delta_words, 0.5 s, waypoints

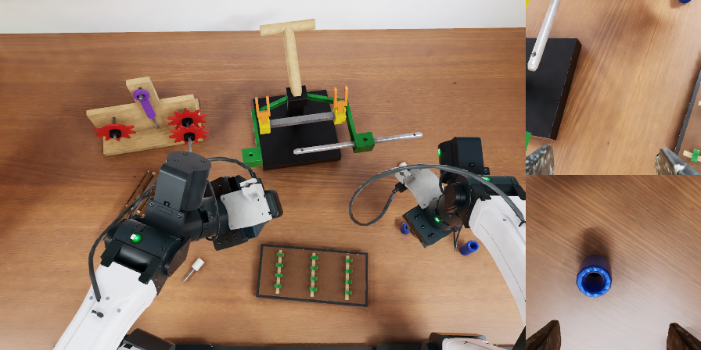R 290 811 227, -2 99 12, 85 -5 52, 51. L -19 683 222, 66 65 38, 29 25 -93, 49. Camera 881, -2 93 37, 100 2 0

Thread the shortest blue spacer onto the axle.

R left 11 down 18 away 1 ccw 1 tipleft 3 open 1 L tipaway 0 close 1
